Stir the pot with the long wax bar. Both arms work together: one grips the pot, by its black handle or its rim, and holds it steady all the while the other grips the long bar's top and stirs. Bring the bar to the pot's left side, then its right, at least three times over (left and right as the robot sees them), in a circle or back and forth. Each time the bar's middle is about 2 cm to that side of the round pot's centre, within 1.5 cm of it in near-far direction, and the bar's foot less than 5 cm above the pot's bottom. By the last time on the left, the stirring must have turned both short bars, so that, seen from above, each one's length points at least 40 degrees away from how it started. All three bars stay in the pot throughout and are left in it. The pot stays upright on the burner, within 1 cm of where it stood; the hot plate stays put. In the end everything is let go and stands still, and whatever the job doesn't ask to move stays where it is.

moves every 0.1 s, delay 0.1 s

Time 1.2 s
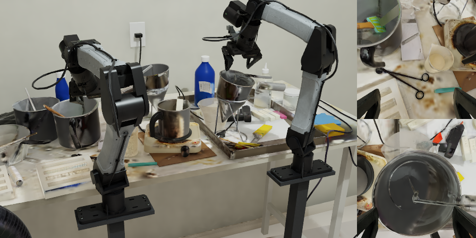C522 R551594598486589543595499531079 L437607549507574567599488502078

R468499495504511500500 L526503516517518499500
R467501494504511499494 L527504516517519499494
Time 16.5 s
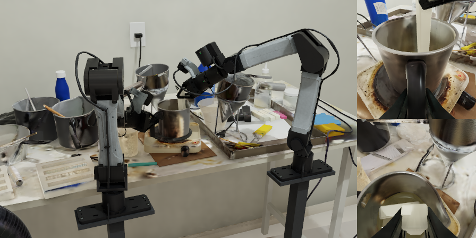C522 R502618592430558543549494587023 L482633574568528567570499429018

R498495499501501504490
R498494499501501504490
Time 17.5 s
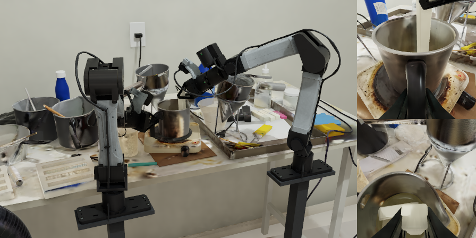C522 R502618592430556545551494586023 L482633574568528567570499429018

R497498498
R497499498
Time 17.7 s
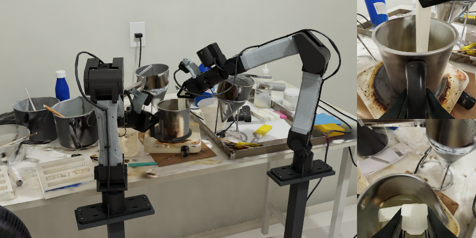C522 R502617592430555545551494586023 L482633574568528567570499429018

R498499498
R499500498
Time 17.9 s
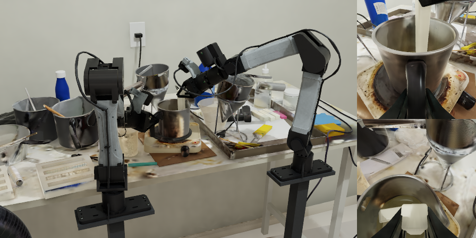C522 R502617592429555545551494586023 L482633574568528567570499429018

R499500498
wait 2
R495502500505499493490
R490504500510498486490
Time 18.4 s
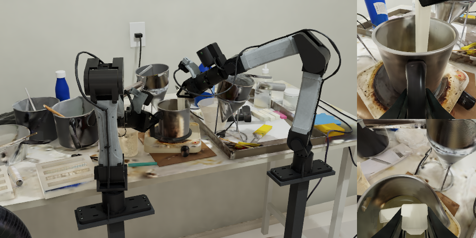C522 R502617592429555545551495586023 L482633574568528567570499429018

R483505498515497480490
R479507499518497476490
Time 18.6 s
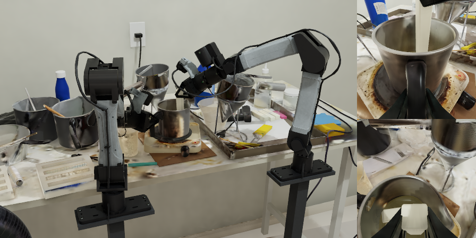C522 R499616590430555546548489587023 L482633574568528567570499429018

R479512498518497474490
R481515498518497473490
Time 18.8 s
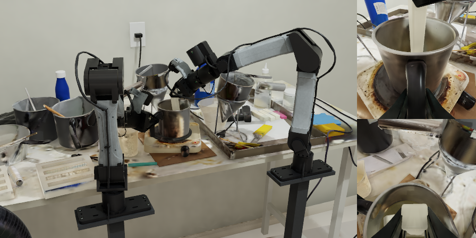C522 R494615588433557548544478587023 L482633574568528567570499429018

R481516499517496474490
R482517499516496474490
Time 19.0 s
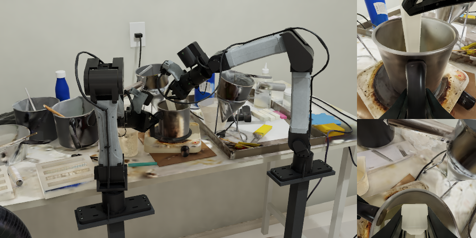C522 R490616586437559550539468586023 L482633574568528567570499429018

R482514500512496479490
R482512500510497484490
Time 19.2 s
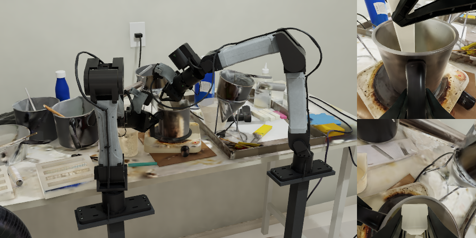C522 R485618585441561552532459585023 L482633574568528567570499429018

R495506503503500496490
R506501505497503505490
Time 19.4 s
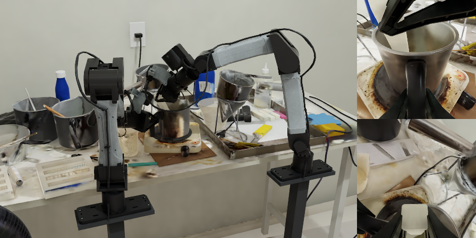C522 R482618584442562554529454584023 L482633574568528567570499429018

R515498506492503513490
R521493507488504519490
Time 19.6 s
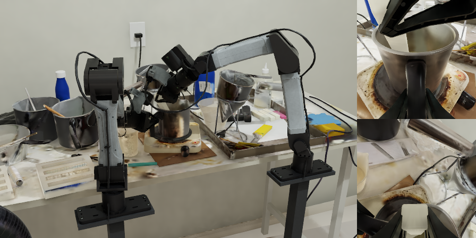C522 R483618584442561554530455584023 L482633574568528567570499429018

R526491509486504522490
R525491509484504522490
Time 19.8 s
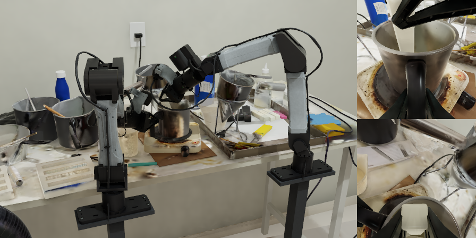C522 R487617585437558552536462585023 L482633574568528567570499429018

R524493509484503521490
R524494510485503521490
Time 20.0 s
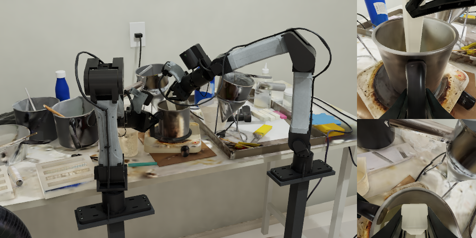C522 R494616587432555549543475587023 L482633574568528567570499429018

R525498512488503516490
R524501513491504511490
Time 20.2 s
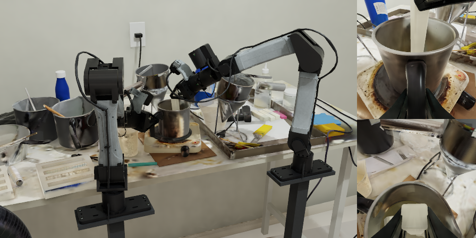C522 R497616588430553547546483587023 L482633574568528567570499429018

R509503509499502500490
R496505505506501490490
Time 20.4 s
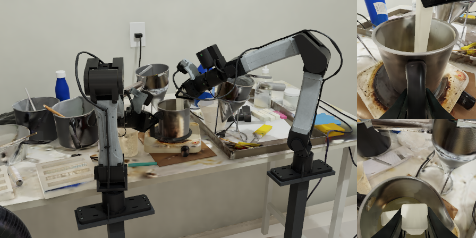C522 R501616590428552547549489587023 L482633574568528567570499429018

R485507500511499482490
R477509497515498477490
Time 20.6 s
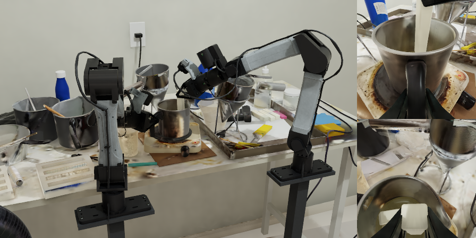C522 R500616590429552548548486586023 L482633574568528567570499429018

R477512497516497474490
R480516498516497472490
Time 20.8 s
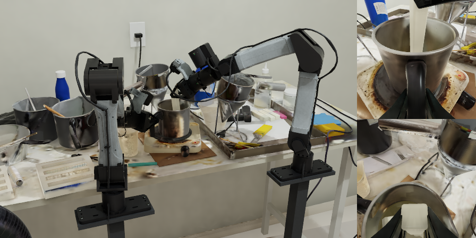C522 R495616588432554549544477587023 L482633574568528567570499429018

R482517499515497472490
R482518499514497472490
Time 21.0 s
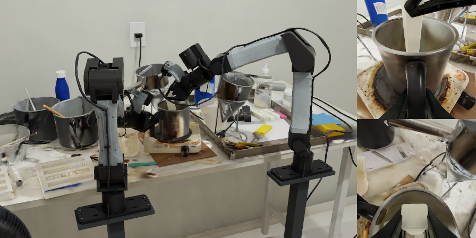C522 R490617586436557551539467586023 L482633574568528567570499429018

R482515499511497477490
R482512500508497482490
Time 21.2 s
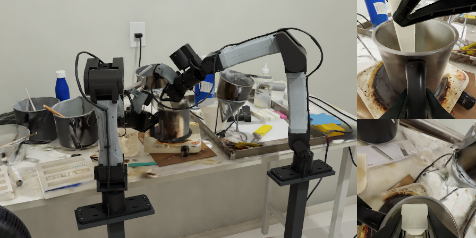C522 R485618585440560553533458585023 L482633574568528567570499429018

R496506504502500494490
R506500506497503505490
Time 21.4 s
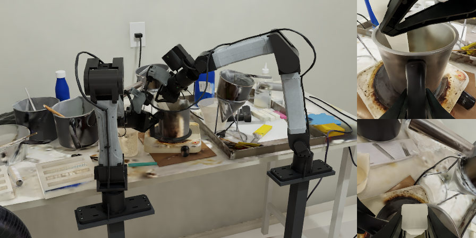C522 R482618584442562554529454584023 L482633574568528567570499429018

R515498506492504514490
R521493507488504520490
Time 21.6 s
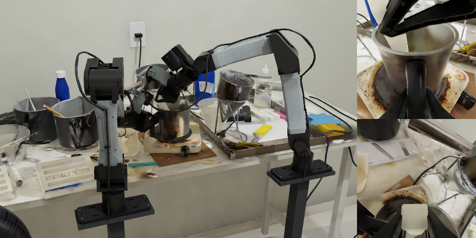C522 R483618584442561554530454584023 L482633574568528567570499429018

R526491509485504522490
R526491509484504522490
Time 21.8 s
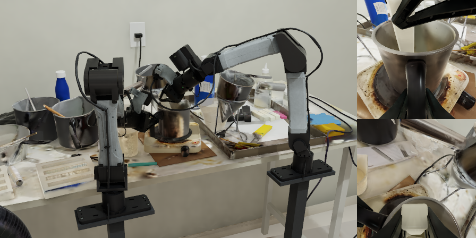C522 R487617585437558552536462585023 L482633574568528567570499429018

R525493510484503521490
R524494510485502520490
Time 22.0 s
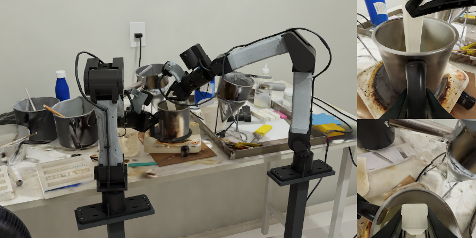C522 R493616587433555550542473587023 L482633574568528567570499429018

R524498512488503516490
R524501513491504511490
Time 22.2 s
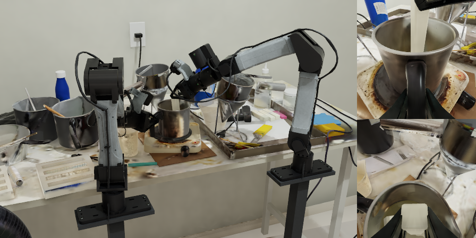C522 R497616588430553547546483587023 L482633574568528567570499429018

R509503509499503500490
R496505505506502490490
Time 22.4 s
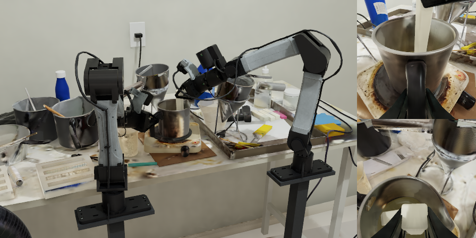C522 R501616590428552547549489587023 L482633574568528567570499429018

R484506501512500483490
R478508498515499477490
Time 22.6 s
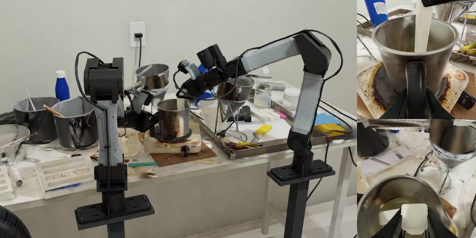C522 R500616590429552548549486586023 L482633574568528567570499429018

R478512497516498474490
R480515498516498472490
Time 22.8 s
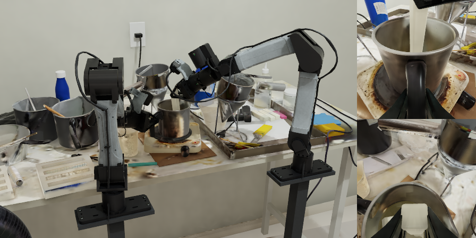C522 R495616588432554550545477586023 L482633574568528567570499429018

R481517499515498472490
R482518499514498472490
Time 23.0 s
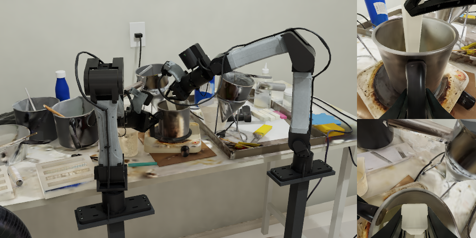C522 R489617586437558552538464585023 L482633574568528567570499429018

R483516499511498477490
R484513500508498482490
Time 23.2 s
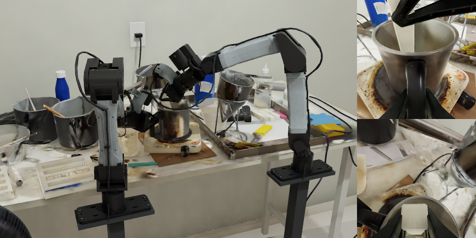C522 R485618585440560554534458584023 L482633574568528567570499429018

R496507503501500494490
R506502506496502504490
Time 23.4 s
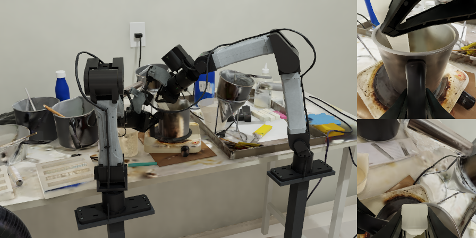C522 R482618584443561555530453583023 L482633574568528567570499429018

R515500506490503511490
R521496506486504516490
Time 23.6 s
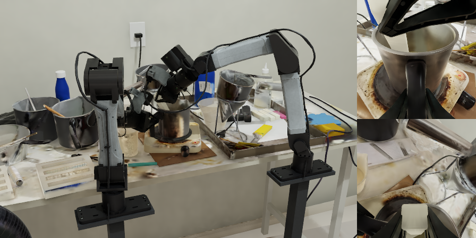C522 R483618584442560555532455583023 L482633574568528567570499429018

R525494508483504519490
R525495508482503519490
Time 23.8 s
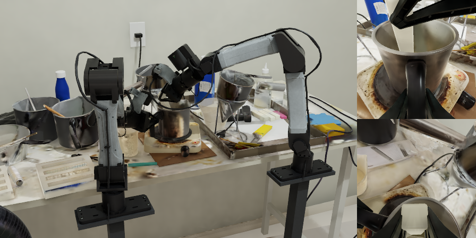C522 R487617585439559552537463585023 L482633574568528567570499429018

R523497509483503518490
R519498508484502515490
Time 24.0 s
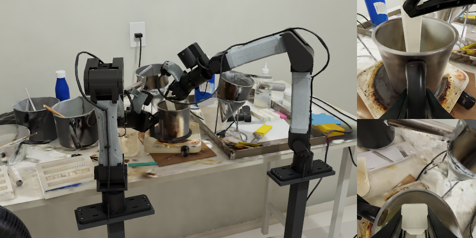C522 R492616587435558549542474587023 L482633574568528567570499429018

R514498506487501513490
R508499504491500509490
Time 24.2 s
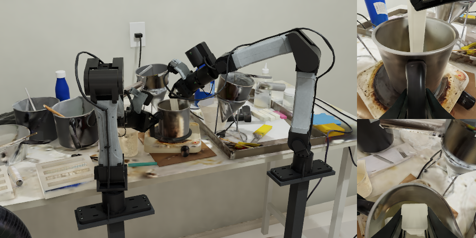C522 R495616588432556546545483588023 L482633574568528567570499429018

R507501504494501506490
R506502504496501504490
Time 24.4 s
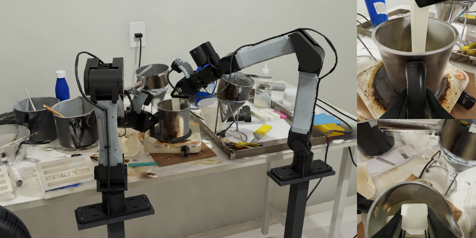C522 R497616589429555544546490588023 L482633574568528567570499429018

R508502506497502503490
R510501508498502502490
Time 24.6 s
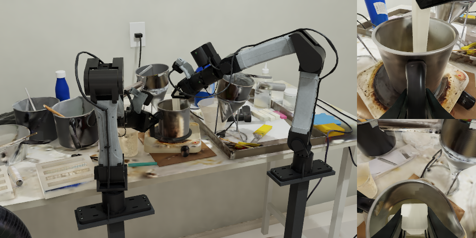C522 R497616589429555543547491588023 L482633574568528567570499429018

R510501509498503502490
R510501509498503502490
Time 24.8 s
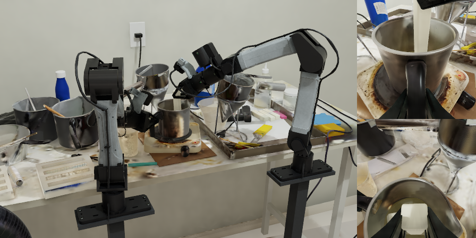C522 R499616589429555543547493588023 L482633574568528567570499429018

R509502507499503501490
R506502506
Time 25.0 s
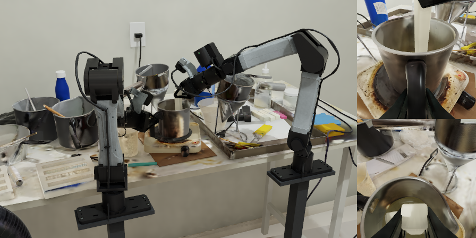C522 R500617590429555544548494587023 L482633574568528567570499429018

R504501505
R503500505
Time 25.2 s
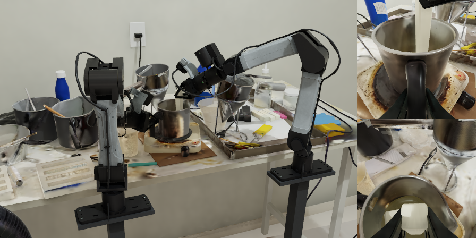C522 R500617590429555544549494587023 L482633574568528567570499429018

R503500505
R504500505
R503501505
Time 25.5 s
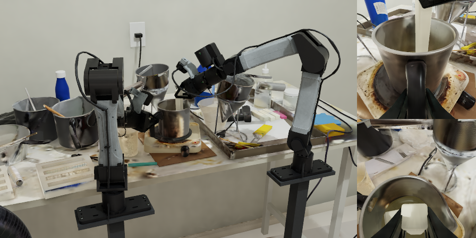C522 R500617590429555544549494587023 L482633574568528567570499429018

R502500503
hold
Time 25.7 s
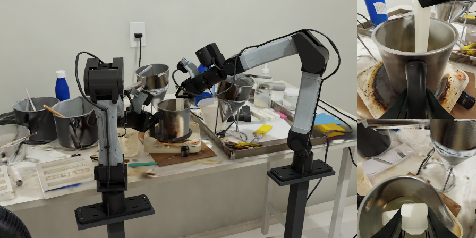C522 R501617591429555545550494587023 L482633574568528567570499429018

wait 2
R502504503496507498490
R503509506492514495490
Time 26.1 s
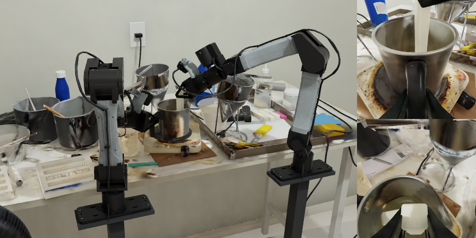C522 R501617591429555545551495586023 L482633574568528567570499429018

R503510506489520494490
R502510507487523492490
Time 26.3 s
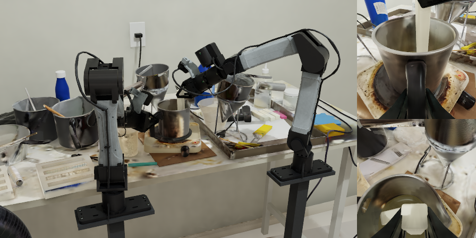C522 R502617592432557547556498583023 L482633574568528567570499429018

R501513504487523491490
R504516503487523490490
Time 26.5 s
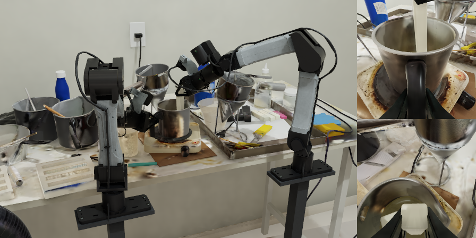C522 R501616593438560550564502577023 L482633574568528567570499429018

R507518503487523488490
R508518502488523487490
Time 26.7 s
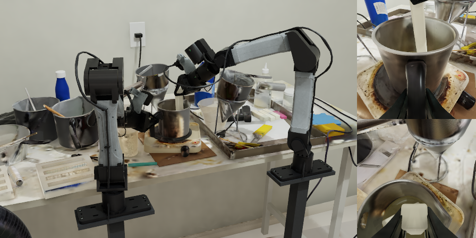C522 R500617594444564552571505570023 L482633574568528567570499429018

R508517503488523486490
R510517502489523486490
